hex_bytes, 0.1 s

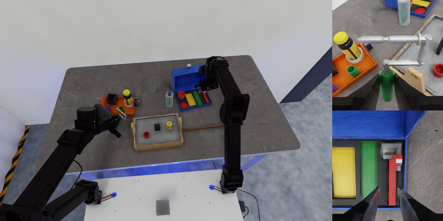R 233 794 669, -5 97 22, 97 -1 25, 25. L -225 688 407, 44 60 67, 75 16 -64, 18. Camera 881, 0 83 55, 100 1 0

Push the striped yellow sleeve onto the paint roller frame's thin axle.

7B175E7B17D787F831B5C8178137FE7A37AB849FFF
